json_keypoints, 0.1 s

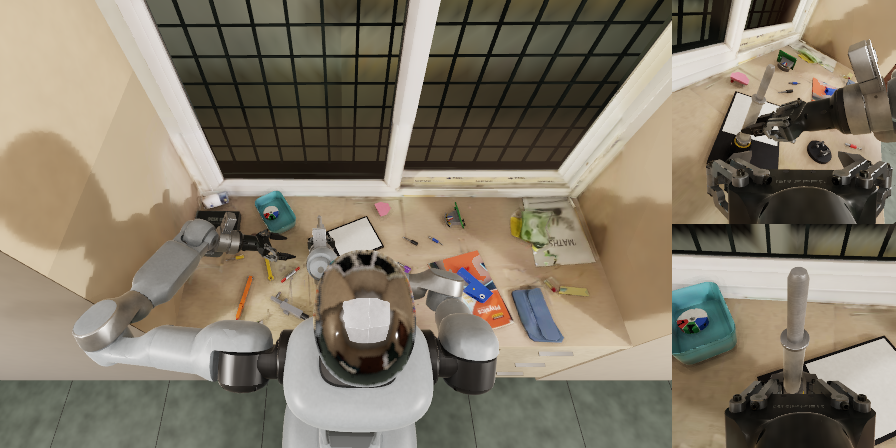R 507 104 96, 70 5 -71, 7 -100 0, 22. L 412 195 197, 15 -85 -51, -85 -38 38, 102. Camera -151 26 1309, 50 2 -86, 0 -100 -2
{"right": {"points": [423.0, 98.4, 181.8, 505.3, 124.9, 96.1, 508.1, 83.5, 96.0]}, "left": {"points": [394.4, 296.9, 258.1, 360.6, 172.3, 220.1, 463.6, 218.0, 173.8]}}

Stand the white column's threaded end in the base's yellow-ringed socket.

{"right": {"points": [423.1, 98.4, 181.9, 505.5, 122.3, 96.1, 507.9, 86.1, 96.0]}, "left": {"points": [409.8, 295.3, 309.0, 371.5, 174.5, 263.7, 483.6, 211.5, 233.9]}}
